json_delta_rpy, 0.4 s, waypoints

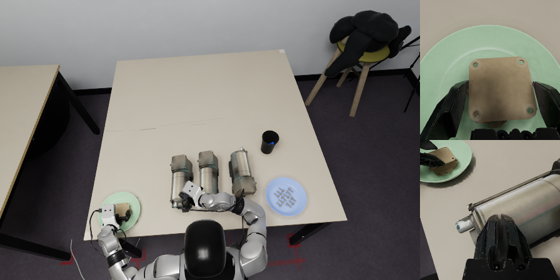R 285 106 142, 44 74 -51, 86 -51 -1, 4. L 264 387 46, 77 -3 -63, -3 -100 2, 70. Camera -86 -8 1174, 52 -2 -85, -7 -100 -2

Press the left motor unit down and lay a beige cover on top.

{"right": {"position": {"x": -2.1, "y": -0.9, "z": -5.7}, "rotation": {"roll": -1.4, "pitch": 0.9, "yaw": 0.5}, "grip": 0.04}, "left": {"position": {"x": 1.7, "y": 0.2, "z": 5.0}, "rotation": {"roll": 0.0, "pitch": -0.9, "yaw": -0.1}, "grip": 0.36}}
